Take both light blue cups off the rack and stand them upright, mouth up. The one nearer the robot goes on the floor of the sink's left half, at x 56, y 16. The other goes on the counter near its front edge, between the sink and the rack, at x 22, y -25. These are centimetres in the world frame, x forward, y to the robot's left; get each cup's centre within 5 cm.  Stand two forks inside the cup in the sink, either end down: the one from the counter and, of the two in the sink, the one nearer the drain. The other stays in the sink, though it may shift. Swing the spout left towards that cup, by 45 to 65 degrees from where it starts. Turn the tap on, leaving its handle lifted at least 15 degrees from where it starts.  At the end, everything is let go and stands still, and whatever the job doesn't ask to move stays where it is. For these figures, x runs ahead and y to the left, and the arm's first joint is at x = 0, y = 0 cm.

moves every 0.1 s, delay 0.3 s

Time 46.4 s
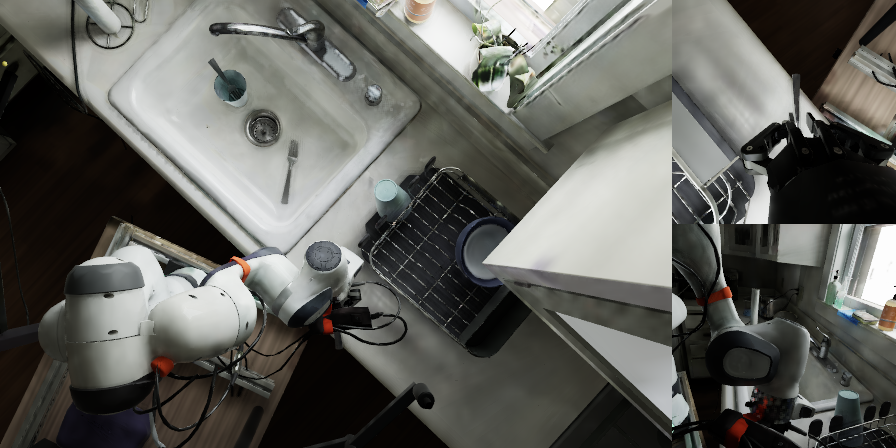C588 R499847203506591460401500485028e419701211

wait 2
R499511501500499500510
R499522501500499500510
R498529501500499500507
R496532500
R497527500
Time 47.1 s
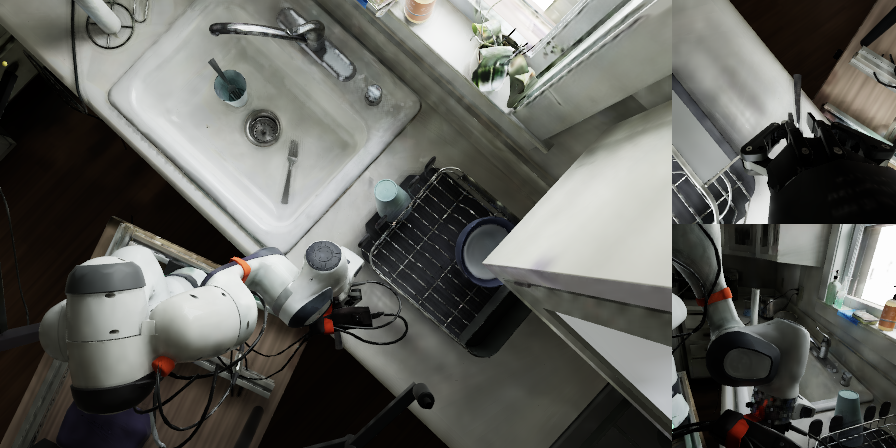C588 R500849204507591460401500483038e421702212

R499521499
R502513498
R502508498
R502504498
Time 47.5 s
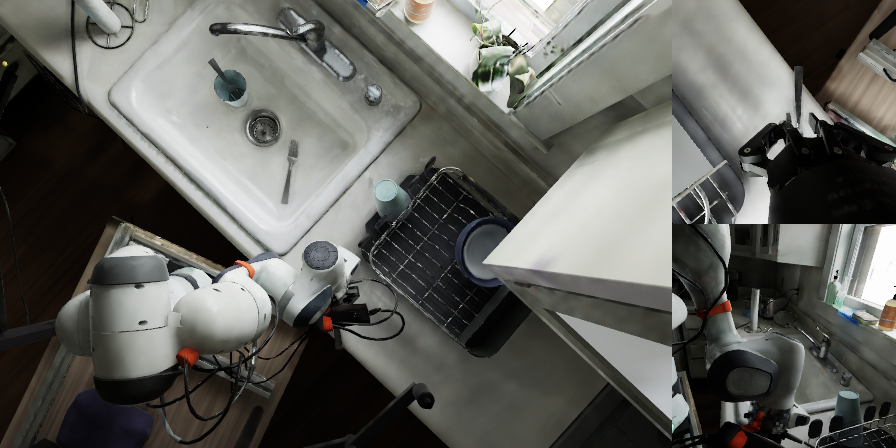C588 R498857204506591460402499482037e427704214

R501501498
R501500499
hold
hold
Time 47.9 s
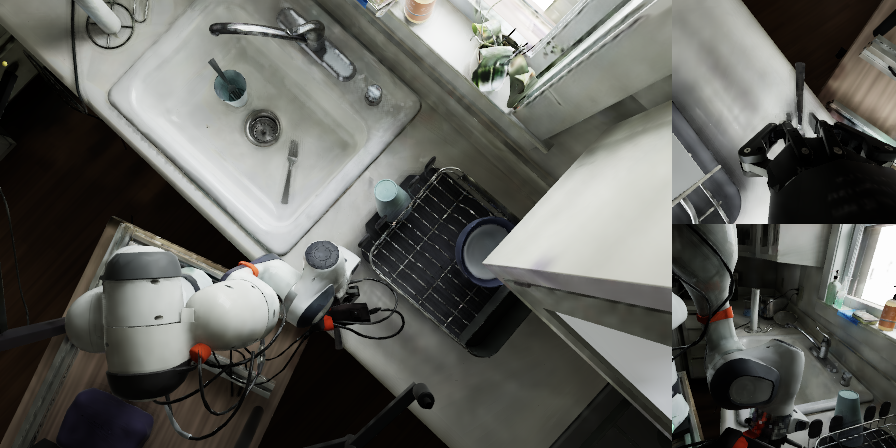C588 R499859204506591460402499482037e431705215

hold
R500500500500500500463
R499500500500500500463
R499499501500500500466
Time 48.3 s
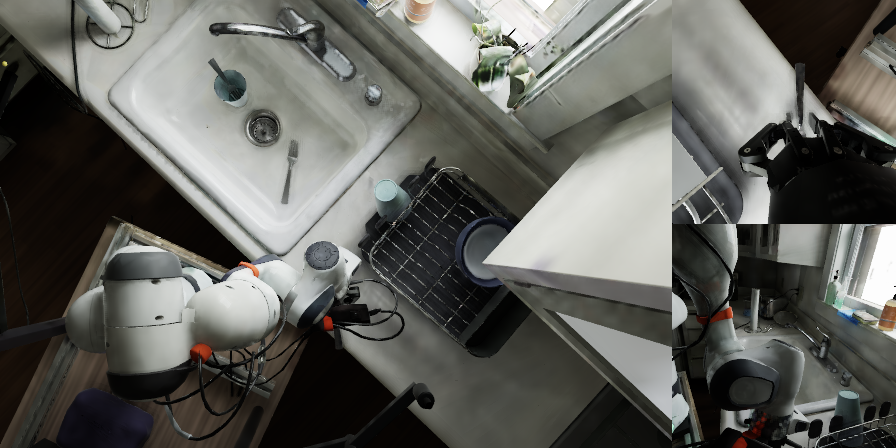C588 R499859203507591460401500484037e431705215

R499499501500500500476
R499499501500499500486
R499499501500499500492
R495491501500500500492
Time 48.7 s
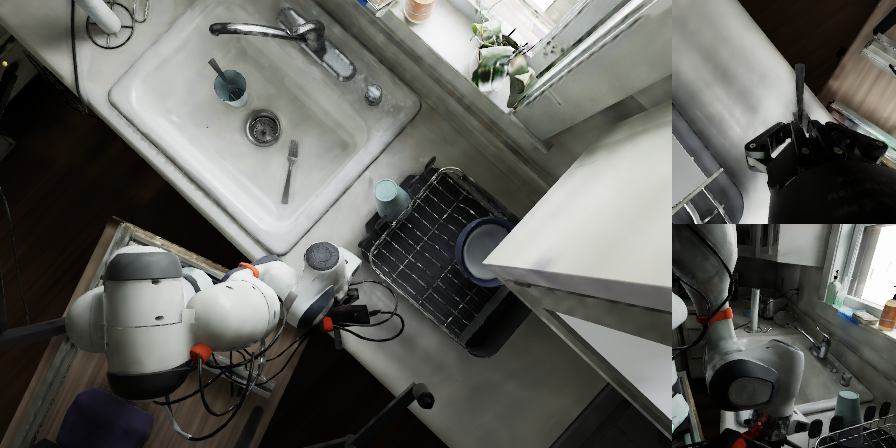C588 R499859203507591460401500484009e431705215

R492482500500500500492
R489473499
R486465498
R486466498
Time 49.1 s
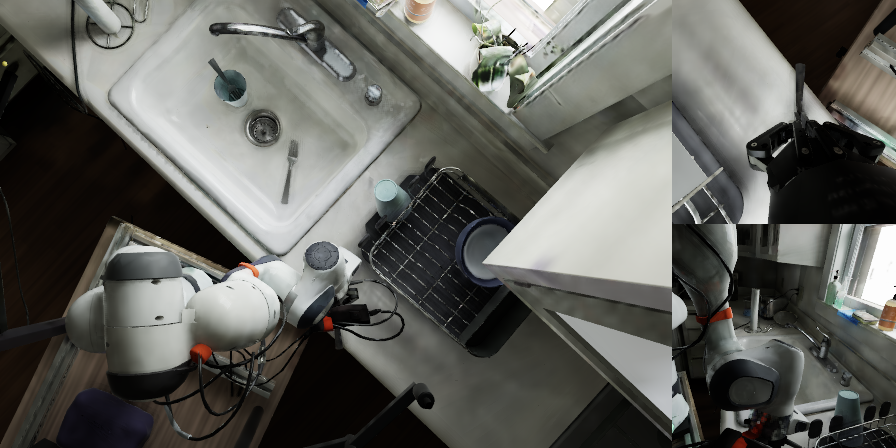C588 R499859203507591460401500483008e429704215

R486470499
R486479500
R487487500501500503492
R489492500501500503492
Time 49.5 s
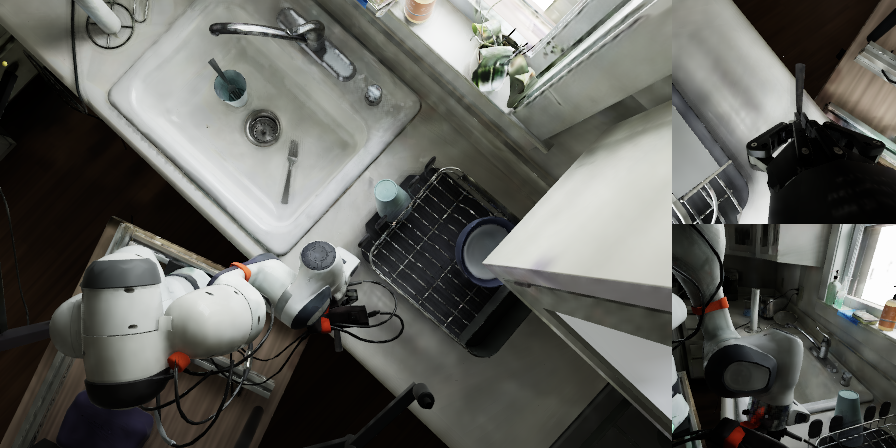C588 R499851203509591459401502483008e422702212

R490495500501500503492
R491496500500500503492
R492496500500500503492
R494496500
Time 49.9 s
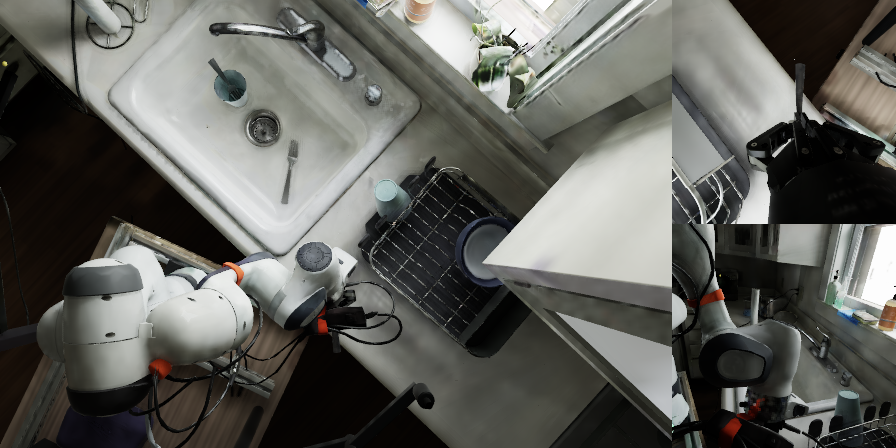C588 R498849203509591460401502483008e417701211

R496496500
R498497500
hold
hold
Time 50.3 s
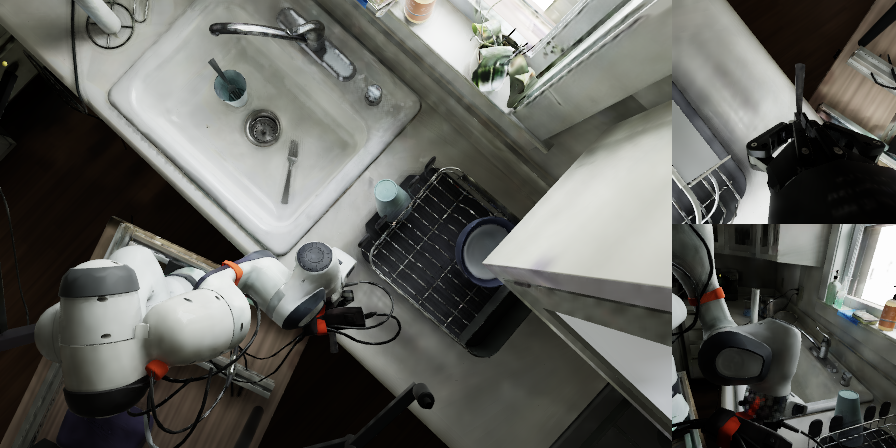C588 R496848203507591460401500483008e416701210

hold
hold
hold
R489483518503499504492
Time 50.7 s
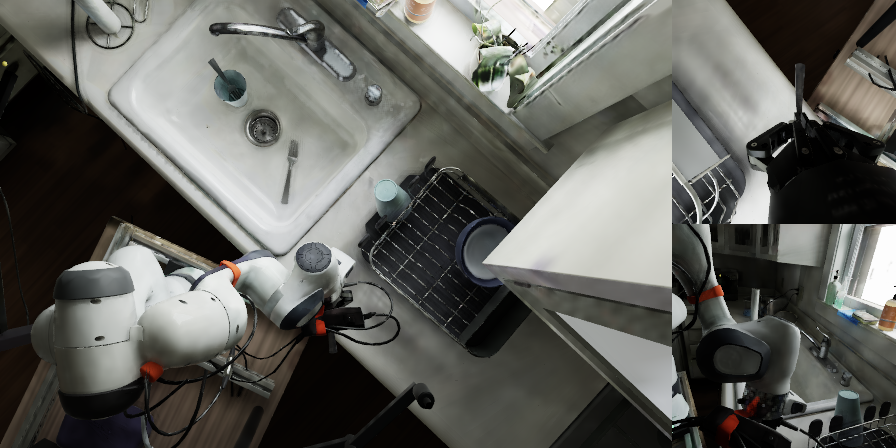C588 R495847203507591460401500483008e413701209

R477465536505497508492
R470452555508494510492
R467444566511492509492
R467449573514490509492
R469456576516489510492
R473462578517488511492
